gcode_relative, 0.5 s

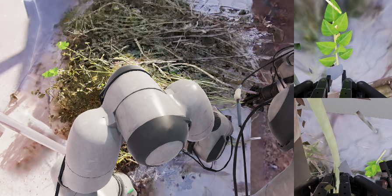R 500 -296 91, -7 57 -82, -99 -12 0, 10. L 364 -251 36, 23 -41 -88, 96 -7 29, 22. Camera 65 -4 915, 42 19 -89, 22 -97 -11

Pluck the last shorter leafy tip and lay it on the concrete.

T1 G91 G1 X0.0 Y0.0 Z0.0 A0.0 B0.0 C0.0 S0.0
T2 G91 G1 X1.0 Y14.6 Z93.2 A0.0 B0.0 C0.0 S21.7
